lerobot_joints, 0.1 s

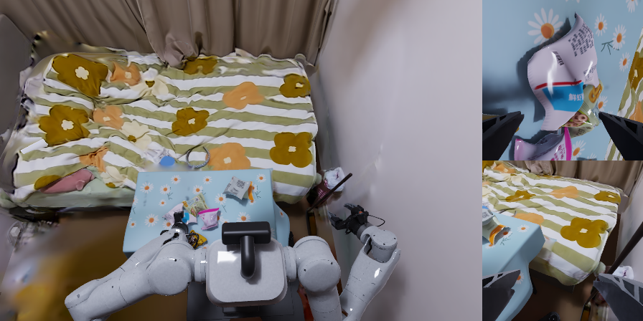R joints -131 -75 151 -121 10 29 72, 250 -413 241, 75 31 -58, 37 -93 -2, 79. L joints -39 25 96 -133 -157 -44 12, 253 263 86, 58 0 -82, 81 16 57, 78. Camera -113 29 1383, 47 -3 -88, -3 -100 2
{"right_j1.pos": -131.1, "right_j2.pos": -75.1, "right_j3.pos": 151.2, "right_j4.pos": -121.4, "right_j5.pos": 10.5, "right_j6.pos": 28.6, "right_j7.pos": 71.7, "right_grip.pos": 100, "left_j1.pos": -38.7, "left_j2.pos": 25.1, "left_j3.pos": 96.5, "left_j4.pos": -133.0, "left_j5.pos": -157.1, "left_j6.pos": -44.1, "left_j7.pos": 12.1, "left_grip.pos": 99}

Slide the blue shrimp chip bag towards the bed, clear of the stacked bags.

{"right_j1.pos": -131.1, "right_j2.pos": -75.1, "right_j3.pos": 151.2, "right_j4.pos": -121.4, "right_j5.pos": 10.5, "right_j6.pos": 28.6, "right_j7.pos": 71.7, "right_grip.pos": 100, "left_j1.pos": -42.5, "left_j2.pos": 25.9, "left_j3.pos": 99.7, "left_j4.pos": -131.0, "left_j5.pos": -156.3, "left_j6.pos": -43.7, "left_j7.pos": 12.7, "left_grip.pos": 100}
